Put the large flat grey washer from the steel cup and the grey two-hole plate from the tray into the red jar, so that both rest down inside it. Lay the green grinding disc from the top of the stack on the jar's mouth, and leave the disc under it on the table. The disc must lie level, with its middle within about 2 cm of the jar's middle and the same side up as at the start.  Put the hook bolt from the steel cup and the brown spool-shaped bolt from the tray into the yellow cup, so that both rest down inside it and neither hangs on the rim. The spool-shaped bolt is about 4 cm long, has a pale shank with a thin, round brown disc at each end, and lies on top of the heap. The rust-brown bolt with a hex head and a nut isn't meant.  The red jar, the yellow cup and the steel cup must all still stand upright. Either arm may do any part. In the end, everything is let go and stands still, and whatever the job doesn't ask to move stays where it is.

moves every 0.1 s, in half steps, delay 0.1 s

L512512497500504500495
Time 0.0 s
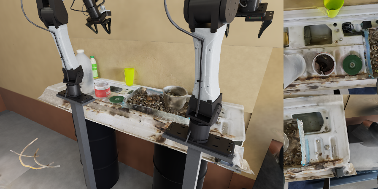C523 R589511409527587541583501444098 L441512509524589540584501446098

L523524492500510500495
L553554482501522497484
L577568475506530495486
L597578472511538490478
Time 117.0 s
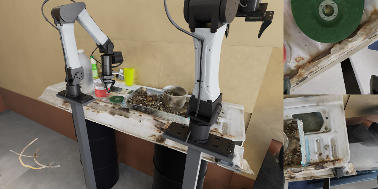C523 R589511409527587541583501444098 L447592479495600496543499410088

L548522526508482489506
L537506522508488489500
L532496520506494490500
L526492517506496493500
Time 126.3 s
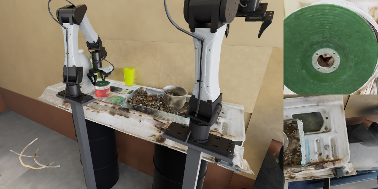C523 R589511409527587541583501444098 L426591510500600501459501409098

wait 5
L496498500
L494496501
L490484502
L485474505
L483442506
L486412509
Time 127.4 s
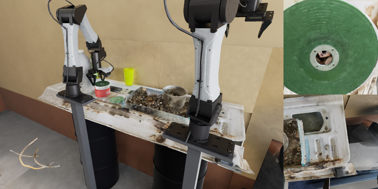C523 R589511409527587541583501444098 L425590509500600499460499408098

L496378506
L502362499
L503372488
L503390479
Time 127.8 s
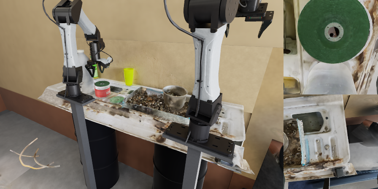C523 R589511409527587541583501444098 L425577512500600502460502408098

L501422475493500503500
L502442477495500503500
L500460482
L498468490
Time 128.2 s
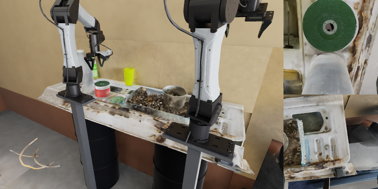C523 R589511409527587541583501444098 L425565510500600499459499409098

L499470498
L501472502
L500472504506500499500
L500472504506500499500
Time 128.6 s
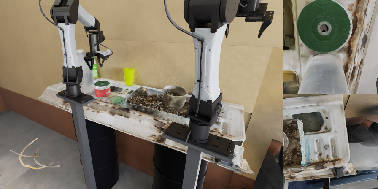C523 R589511409527587541583501444098 L425565509499600497459497409098

L500476504
L501486502
hold
hold
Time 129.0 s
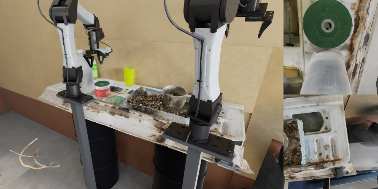C523 R589511409527587541583501444098 L425561510500600500459500409098

hold
hold
hold
hold
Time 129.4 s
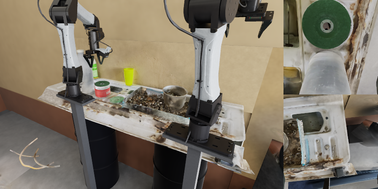C523 R589511409527587541583501444098 L425561509500600500459500409098

hold
hold
hold
hold
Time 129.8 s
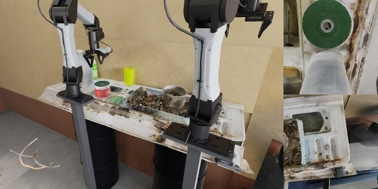C523 R589511409527587541583501444098 L425561509500600500459500409098

hold
hold
hold
hold
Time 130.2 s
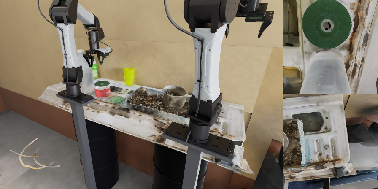C523 R589511409527587541583501444098 L425561509500600500459500409098

done
